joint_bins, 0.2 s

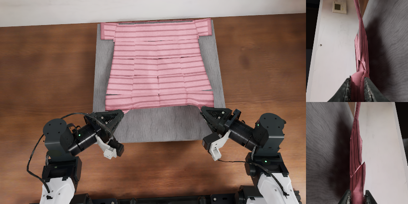R joints -4 49 14 16 -51 -97, 263 -131 198, 63 75 -20, 24 6 97, 12. L joints 2 54 16 18 55 99, 263 123 202, 58 -79 -18, -21 7 -97, 12. Camera 24 24 911, 36 0 -93, -4 -100 -1

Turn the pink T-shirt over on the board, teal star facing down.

128 117 118 117 129 117 0 127 118 117 121 126 136 0
